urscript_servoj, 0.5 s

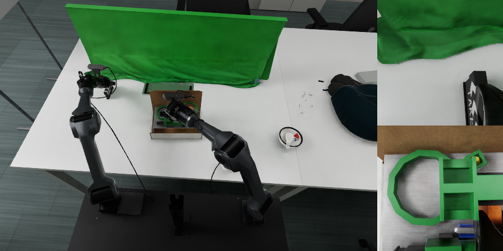R joints 50 125 -112 -20 64 51, 377 56 126, 44 5 -90, 9 -100 -2, 12. L joints 20 142 -123 -24 37 36, 613 475 70, 68 0 -74, 0 -100 -1, 0. Camera -167 -20 934, 52 2 -85, 7 -100 2
servoj([0.8810, 2.1844, -1.9601, -0.3475, 1.1124, 0.8893]) # right
rq_move(224) # right
servoj([0.3566, 2.4718, -2.1419, -0.4196, 0.6469, 0.6313]) # left
rq_move(255) # left

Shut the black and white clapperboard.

servoj([0.8800, 2.2320, -1.8229, -0.3828, 0.9598, 0.9573]) # right
rq_move(255) # right
servoj([0.3693, 2.3462, -2.0467, -0.3628, 0.7369, 0.5943]) # left
